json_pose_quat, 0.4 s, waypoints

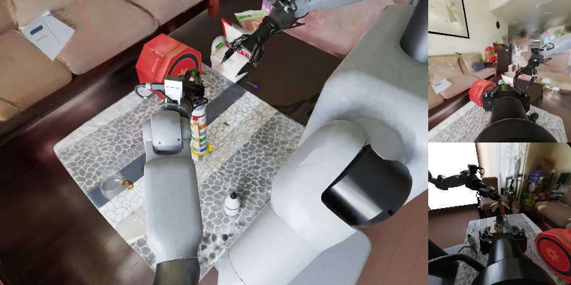R 424 -139 404, 25 82 -52, 96 -29 -1, 76. L 460 -15 455, 47 -85 -25, -87 -48 -1, 15. Camera 28 449 992, 36 -46 -82, -79 -62 0
{"right": {"position": [0.424, -0.139, 0.404], "rotation": [0.295, -0.701, -0.517, -0.394], "gripper": 0.076}, "left": {"position": [0.460, -0.015, 0.455], "rotation": [0.309, 0.680, -0.403, 0.529], "gripper": 0.015}}

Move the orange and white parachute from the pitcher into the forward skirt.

{"left": {"position": [0.460, -0.015, 0.446], "rotation": [0.308, 0.680, -0.408, 0.525], "gripper": 0.000}}
